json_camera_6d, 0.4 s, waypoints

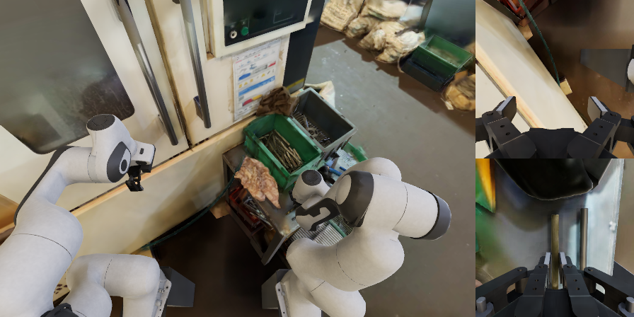R 281 225 1171, 5 48 88, 56 71 -42, 9. L -353 72 919, 0 51 86, -2 86 -51, 85. Camera 1138, 1 -53 -85
{"right": {"position": [0.281, 0.225, 1.171], "rotation": [0.828, -0.511, 0.232, 0.559, 0.713, -0.424], "gripper": 0.009}, "left": {"position": [-0.353, 0.072, 0.919], "rotation": [1.000, 0.013, -0.010, -0.016, 0.859, -0.512], "gripper": 0.085}}

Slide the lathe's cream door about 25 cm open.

{"right": {"position": [0.281, 0.224, 1.170], "rotation": [0.827, -0.513, 0.228, 0.559, 0.712, -0.425], "gripper": 0.025}, "left": {"position": [-0.353, 0.072, 0.919], "rotation": [1.000, 0.013, -0.010, -0.016, 0.859, -0.512], "gripper": 0.085}}
